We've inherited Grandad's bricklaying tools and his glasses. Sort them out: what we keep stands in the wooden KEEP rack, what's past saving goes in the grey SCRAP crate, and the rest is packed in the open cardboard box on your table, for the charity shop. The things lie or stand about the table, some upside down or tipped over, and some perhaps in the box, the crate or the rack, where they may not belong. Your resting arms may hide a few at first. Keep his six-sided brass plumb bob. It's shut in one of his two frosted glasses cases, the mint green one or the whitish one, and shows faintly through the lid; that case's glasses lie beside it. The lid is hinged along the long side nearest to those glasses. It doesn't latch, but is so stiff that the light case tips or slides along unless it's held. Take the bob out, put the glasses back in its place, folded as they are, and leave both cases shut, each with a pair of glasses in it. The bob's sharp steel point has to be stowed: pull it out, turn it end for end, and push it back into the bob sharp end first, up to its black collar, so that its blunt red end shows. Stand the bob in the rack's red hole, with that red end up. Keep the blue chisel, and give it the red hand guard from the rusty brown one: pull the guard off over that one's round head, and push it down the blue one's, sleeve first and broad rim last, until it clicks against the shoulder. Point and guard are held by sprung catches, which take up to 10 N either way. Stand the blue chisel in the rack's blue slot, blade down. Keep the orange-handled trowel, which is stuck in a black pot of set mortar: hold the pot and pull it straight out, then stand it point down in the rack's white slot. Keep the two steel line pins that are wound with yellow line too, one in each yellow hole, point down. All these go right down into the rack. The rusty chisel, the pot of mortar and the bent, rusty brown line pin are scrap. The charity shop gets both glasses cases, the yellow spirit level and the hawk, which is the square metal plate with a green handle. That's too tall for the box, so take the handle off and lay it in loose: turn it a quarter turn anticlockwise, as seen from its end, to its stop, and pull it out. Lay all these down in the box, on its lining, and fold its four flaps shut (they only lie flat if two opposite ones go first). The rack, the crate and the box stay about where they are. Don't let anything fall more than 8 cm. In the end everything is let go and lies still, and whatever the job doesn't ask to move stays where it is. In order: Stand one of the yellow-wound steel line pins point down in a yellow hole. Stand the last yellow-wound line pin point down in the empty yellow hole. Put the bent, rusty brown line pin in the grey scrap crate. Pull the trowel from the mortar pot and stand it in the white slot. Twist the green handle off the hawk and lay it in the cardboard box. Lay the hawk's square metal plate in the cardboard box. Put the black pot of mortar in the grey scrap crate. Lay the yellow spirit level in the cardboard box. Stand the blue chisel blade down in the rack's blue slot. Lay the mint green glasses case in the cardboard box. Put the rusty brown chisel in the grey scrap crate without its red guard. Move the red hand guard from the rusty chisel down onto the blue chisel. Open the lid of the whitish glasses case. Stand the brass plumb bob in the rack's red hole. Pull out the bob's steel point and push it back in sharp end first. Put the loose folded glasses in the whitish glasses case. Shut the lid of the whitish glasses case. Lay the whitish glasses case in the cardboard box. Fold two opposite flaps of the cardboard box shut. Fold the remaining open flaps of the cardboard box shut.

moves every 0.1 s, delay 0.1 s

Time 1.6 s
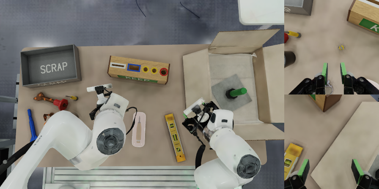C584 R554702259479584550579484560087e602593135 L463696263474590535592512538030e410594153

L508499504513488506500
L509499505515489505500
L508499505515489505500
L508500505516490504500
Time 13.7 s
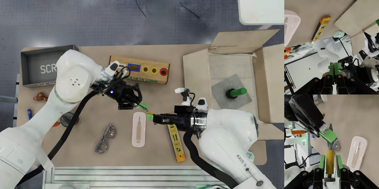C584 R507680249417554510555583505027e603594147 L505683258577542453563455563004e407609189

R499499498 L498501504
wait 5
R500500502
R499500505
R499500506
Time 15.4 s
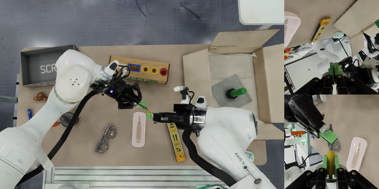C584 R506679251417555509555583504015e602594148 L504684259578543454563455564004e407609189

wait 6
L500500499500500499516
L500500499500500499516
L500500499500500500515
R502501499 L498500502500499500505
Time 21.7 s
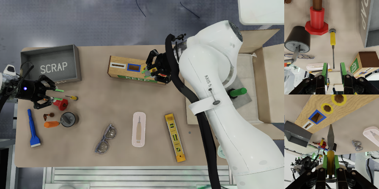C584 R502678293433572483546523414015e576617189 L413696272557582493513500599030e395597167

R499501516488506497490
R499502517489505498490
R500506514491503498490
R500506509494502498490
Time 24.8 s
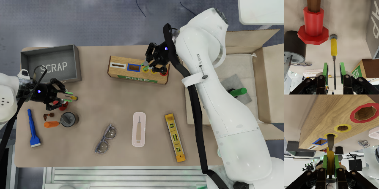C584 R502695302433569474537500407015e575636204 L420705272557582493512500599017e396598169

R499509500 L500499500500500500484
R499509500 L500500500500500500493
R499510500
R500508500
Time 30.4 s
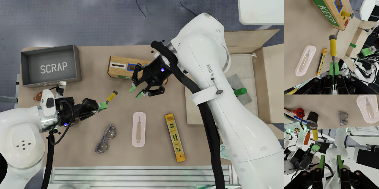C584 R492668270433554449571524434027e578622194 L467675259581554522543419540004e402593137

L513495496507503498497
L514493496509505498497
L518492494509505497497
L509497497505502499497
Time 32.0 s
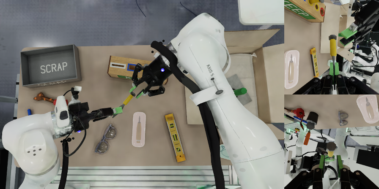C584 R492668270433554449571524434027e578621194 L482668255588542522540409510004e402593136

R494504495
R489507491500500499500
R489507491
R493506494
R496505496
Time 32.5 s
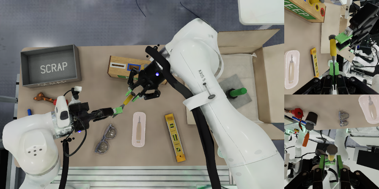C584 R489670267434555449571524434027e577620192 L482668255588542523541409511004e402593136

R494505495
R495503497
R497502498
R498503498
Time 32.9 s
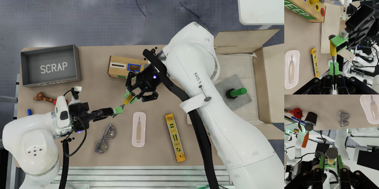C584 R487672266434555449571524434027e576619191 L482668255588542523541409511004e402593136

R495504496
R495504496
R497502498
R500501500500500500472
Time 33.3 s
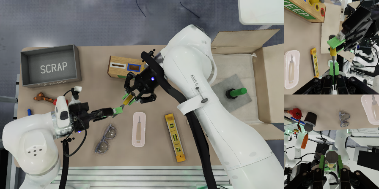C584 R485673264434555449571524434027e576619191 L482668255588542523541409511004e402593136

R500500500500500500472
R500500500500500500475
R500499500500500500484
R500499500500500500485
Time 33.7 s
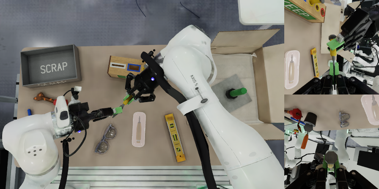C584 R485673264434555449571524434015e576619191 L482668256588542523541409511004e402593136

R500500500500500500485
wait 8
L500500500500500500516
L500500500500500500516
L500500500500500500515
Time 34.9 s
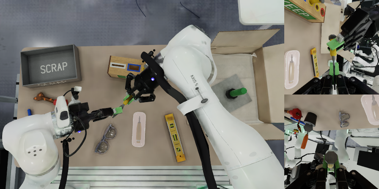C584 R485673264434555449571524434015e576619191 L482668255588542523540409511009e402593136

L499500501500500501505
hold
hold
hold
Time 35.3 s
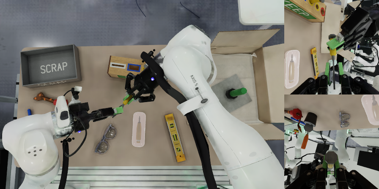C584 R485673264434555449571524434015e576619191 L482668255588542522541409511020e402593135

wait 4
L491496498
L484493496
L482491494
L491495495
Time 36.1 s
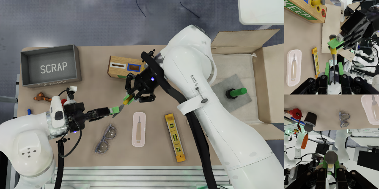C584 R485673264434555449571524434015e576619191 L476666255588543523541410510020e401593133

L494497497
L493496497
L491495496
L492495496
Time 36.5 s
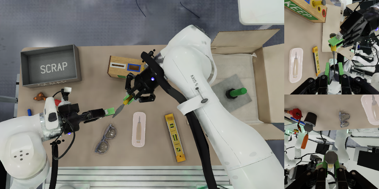C584 R485673264434555449571524434015e576619191 L474665254588543523541410511020e401593131

L494497497
L494496497
L494496496
L495497497
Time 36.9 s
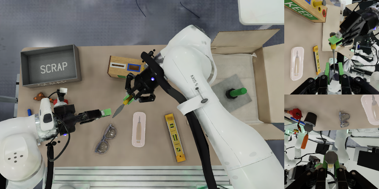C584 R485673264434555449571524434015e576619191 L471664253588543523541410511020e400593129

L497499498
hold
hold
hold
hold
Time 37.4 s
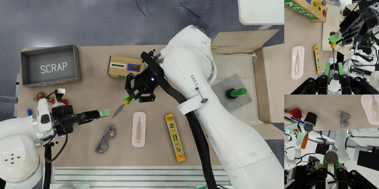C584 R485673264434555449571524434015e576619191 L470663253588543522541410511020e400593128

hold
R502500503505498500490 L488502491504501503511
R505500506510496501490 L475505483508502506511
R506501508512495500490 L468506479509501507510
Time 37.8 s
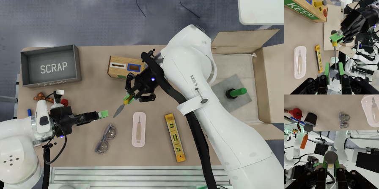C584 R486673266435558451573529438015e576619191 L465664250586545524546411505031e399595124

R506501507511495500490 L471507479509502507500
R505502508511495500490 L472508482510502508500
R505501508512495501490 L471507482509502508500
R506501508512495500490 L471506481509502508500
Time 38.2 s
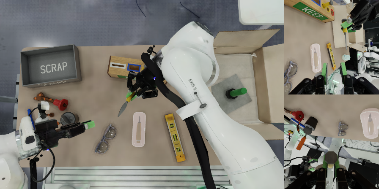C584 R488674268438564455577538448015e576618190 L455667243582551527554416493031e399598112

R506502507512495500490 L471507481509502508500
R505502507511495500490 L471507481509502507500
R506502507511495501490 L470508483509502507500
R506502508512495501490 L469509485509502507500
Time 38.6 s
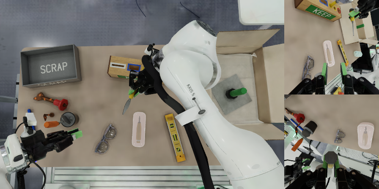C584 R490674272440571462580547462015e576616188 L442670235576556532563425480031e399604099

R506502507512495500490 L469510486509502508500
R505501506512495500490 L470512489510502508500
R505501507511495500490 L469513493510502507500
R507502508511495501490 L468515496509502507500
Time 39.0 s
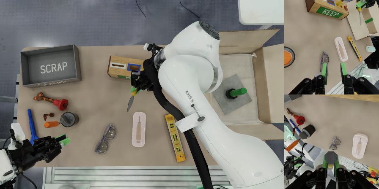C584 R493674275442576470582553478015e577614185 L429674230570560538571437468031e401610090

R506502508512495501490 L469516500509502508500e508501499
R506502507512495501490 L470517503510502508500e508498503
R505501506512495500490 L470519504509502507500
R506502507511495500490 L471520508509502507500
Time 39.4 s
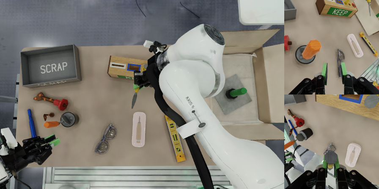C584 R495675278443579479582557494015e578611183 L416681229565562545576451458031e403611089

R506502507512495500490 L472520512509502508500
R506502507512495501490 L474521513509502508500
R506501507512496501490 L474520513510502507500
R506501507511495501490 L474520513510501507500
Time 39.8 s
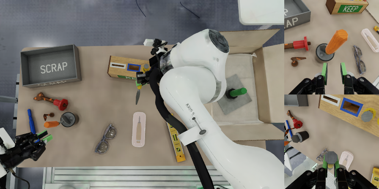C584 R498675282443582490581558513015e579609179 L403691234558563552580468449031e400606096

R505501507511495500490 L474521513510501507500
R505501507512495500490 L475521514510502507500
R505502507512495501490 L474521515510502507500
R505502506512495501490 L474521516509502508500
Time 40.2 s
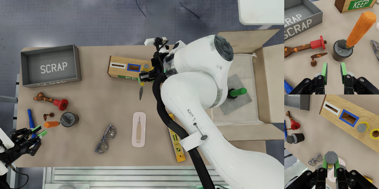C584 R500676285443582499578555529015e581606176 L392700238553561559581485443031e394601107

R506501507512495501490 L480523519508501507500e485485541
R505500507513495501490 L486526522508501506500e486485549
R505500506511495501490 L491524521507501505500
R505501508513494502490 L494512512503500503500
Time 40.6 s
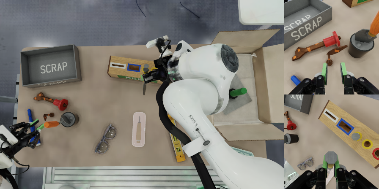C584 R503676289442581509575549545015e583604173 L386710246549559564580499440031e388596120

R506501510516493502490 L497500504
R508502511517493502490 L499498499
R507501509517492502490
R507501511517492502490
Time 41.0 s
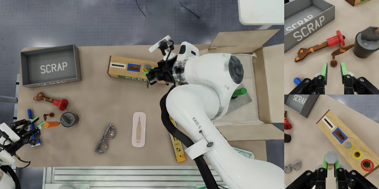C584 R505676293439577520568539562015e584603171 L385710246549559565580500440031e387595124

R508501510517493502490
R507501510518493502490
R507501510518492502490
R507503510517492502490
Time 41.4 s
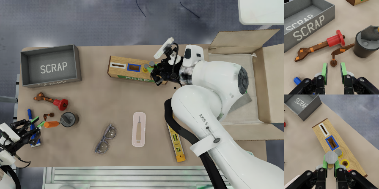C584 R509677298433567532558520579015e586602171 L385710246548559565580500440031e387595125

R507502510516493502490
R503501507510496501490
R501504504506498501490
R500505503505498500490
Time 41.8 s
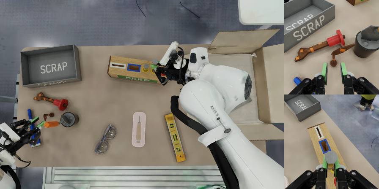C584 R511678301430561537551507586015e587602171 L385710246548559565580500440031e387595125

R502507504505498501490
R502507503504498500490
R501505503504498501490
R501505503504499501490
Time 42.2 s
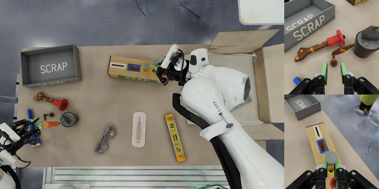C584 R512680302428558539548502587015e586603172 L385710246548559565580500440031e387595125

R500503503
hold
hold
hold
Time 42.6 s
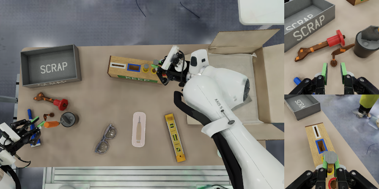C584 R512681302428556539548500588015e586603173 L385710246548559565580500440031e387595126

hold
R499504500 L503503505500508500500
R499508500 L506507509500515500500
R500511500 L506511513499515499500
R500512500 L508512513500512499500
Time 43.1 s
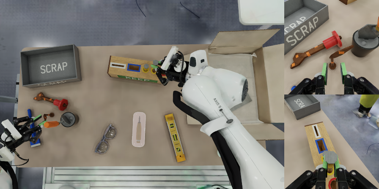C584 R512684303428557540548501588015e586604174 L387713250558559556570500429031e387594135

R500515500 L512510510501507500500
R500520500 L510510510
R500522500 L506505505500500500469
R500518500 L501501501500500500469
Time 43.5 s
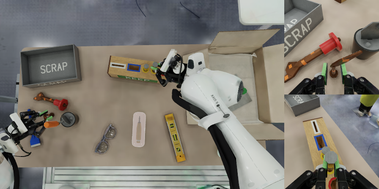C584 R512692302428557539548501588015e585605176 L392717254561559553565500424029e388593145

R500511500 L498498499500500500472
R500509500 L500499498500500499482
R500509500 L500499499500500499492
R500510500 L500499499500500499493
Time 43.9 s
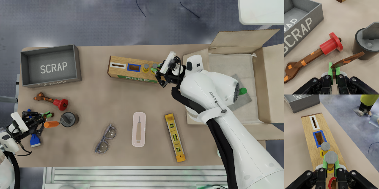C584 R512696302428557540548501588015e584606178 L391717254561559553565500424008e388593146

R500508500 L499499499500500500493
R500506500
R500506500
R500507500
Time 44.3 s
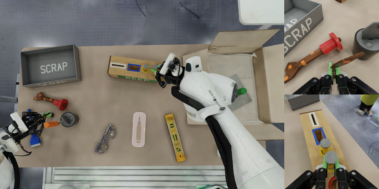C584 R512699302428557540548501588015e584607180 L391717253561559553565500424008e388593146

R500505501
R500503501
hold
hold
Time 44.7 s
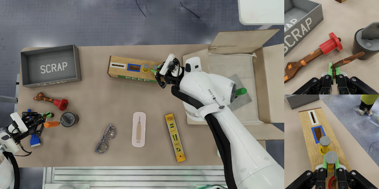C584 R512701302428557540548501588015e584608180 L391716253561559553565500424008e388593144

hold
R499500500501500501514 L499486503499501504493
R499500500501500501512 L499471506497502508493
R500500500500500500512 L499473506497501506493
R501486500 L497486507495503509493
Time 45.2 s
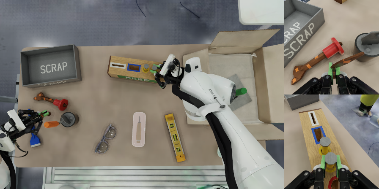C584 R512701303427556540548500588027e584607180 L391707255557564551564503423008e388593139

R500472500 L495493512493505514493
R500463499 L495484523492505517493
R500468497 L494485520492505517493
R501485497 L491490518491505517492
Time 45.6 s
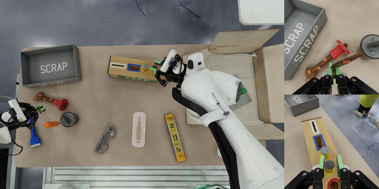C584 R512689303427556540549500587027e585605177 L389703261546579541558508419008e390593138

R501496498 L494489521491505517492
R500503498 L494491522491505517492
L492492522492505517492
L492493523492505517492
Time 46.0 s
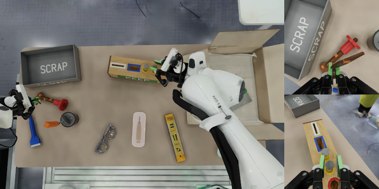C584 R512687303428556540549500587027e586604175 L385698270527592528549512413008e394593146

L492495523491505516492
L492499525491505517492
L492501525492505517492
L493504525492504517492
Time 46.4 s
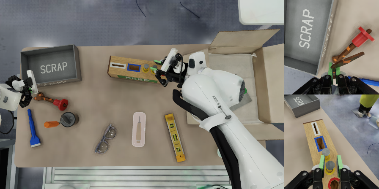C584 R512687303427556540548500588027e586604175 L382696279505599516538513409008e396594158

L493506524492504517492
L493509524492505517492
L494511523492505517492
L493511523491505517492
